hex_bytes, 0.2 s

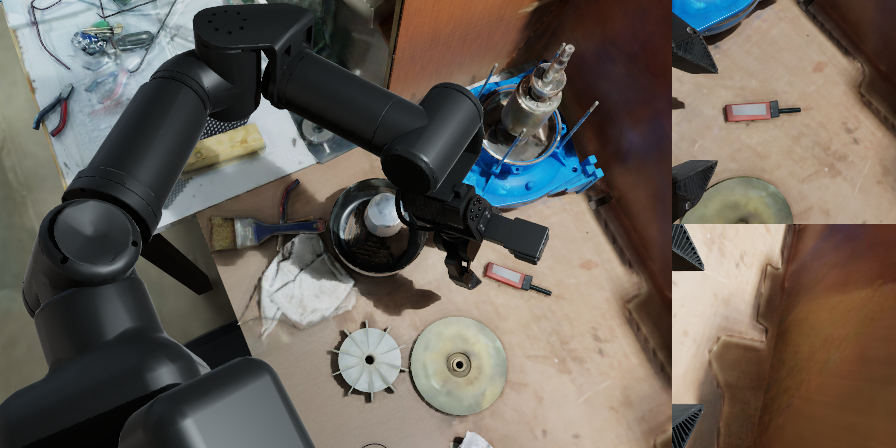R 426 881 -184, 61 58 54, 66 1 -75, 108. L 235 962 202, 43 90 -12, -42 8 -90, 79. Camera 1064, 0 97 26, 100 0 0

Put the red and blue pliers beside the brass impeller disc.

8008008008008008000006F783D6FB7B082F89741B
